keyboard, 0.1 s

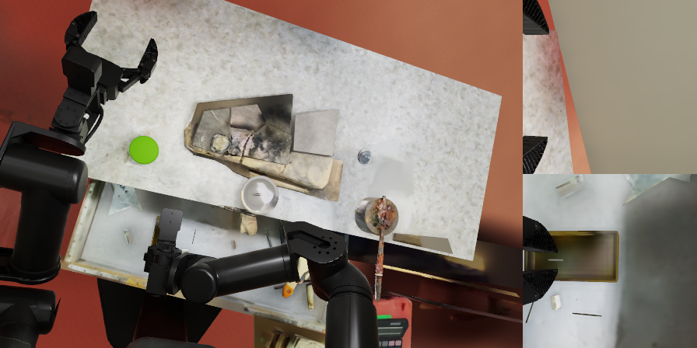R -22 1037 -183, 0 100 0, 99 0 -17, 19. L -91 758 313, 34 29 90, 93 4 -36, 105. Camera 860, 23 97 3, 97 -23 0

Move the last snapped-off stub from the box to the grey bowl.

R> a1 f2 q1 x5
